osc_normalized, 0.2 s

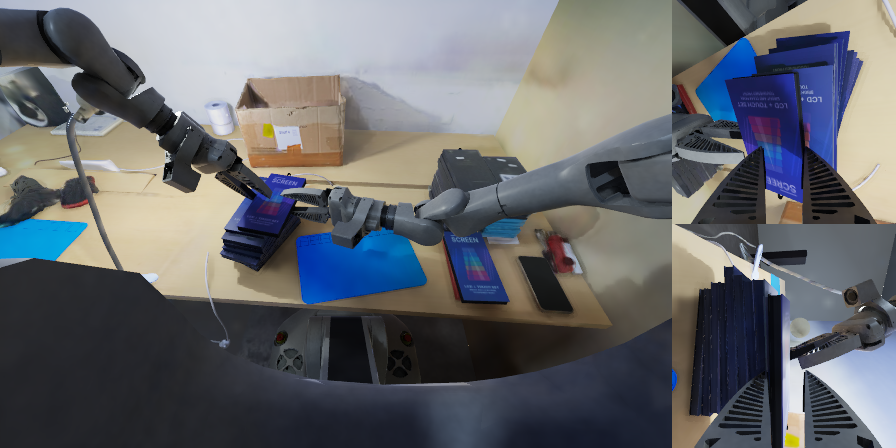R 271 146 157, 33 94 -12, 3 11 99, 45. L 283 224 174, 16 -51 -84, 34 83 -44, 50. Base. Head 0 47. Camera -234 26 623, 68 0 -74, 1 -100 0

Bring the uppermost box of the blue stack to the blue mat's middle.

[-0.010, 0.007, -0.001, 0.002, 0.003, 0.001, 0.35, 0.000, 0.000, 0.000, 0.000, 0.000, 0.000, 0.16, 0.000, 0.000, 0.000, 0.000, 0.000]
